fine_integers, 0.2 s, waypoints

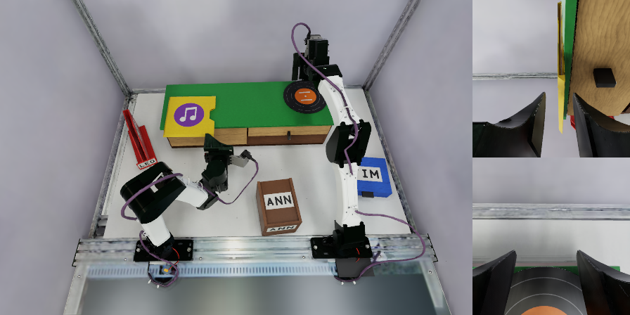R 648 -233 193, 84 0 -54, 0 -100 1, 69. L 352 142 169, 100 1 0, 0 1 -100, 31. Camera -178 35 956, 50 1 -87, -1 -100 -2
64815,-23292,19274,27551,96,15035,6914,35164,14162,16873,-12064,12030,-11931,3079

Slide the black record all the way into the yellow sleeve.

64457,-23302,16524,27807,99,14523,6810,36875,14736,16650,-12022,12166,-11954,2981
